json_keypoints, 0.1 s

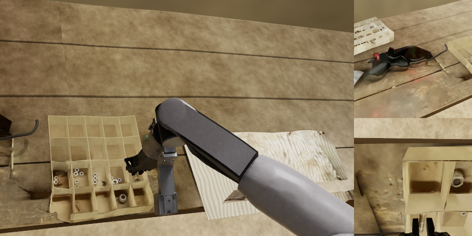R 581 -88 33, 17 0 -99, 0 100 0, 9. L 365 438 226, 77 -29 -57, -36 -93 -1, 70. Camera 153 200 849, 54 -39 -75, -23 -92 32
{"right": {"points": [560.4, -87.5, 150.9, 581.1, -102.2, 32.7, 581.0, -73.0, 32.6]}, "left": {"points": [272.3, 472.3, 294.5, 348.8, 395.9, 225.6, 381.0, 480.3, 226.9]}}

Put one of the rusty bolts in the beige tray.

{"right": {"points": [560.1, -87.5, 160.6, 580.6, -109.0, 42.4, 580.6, -66.0, 42.4]}}
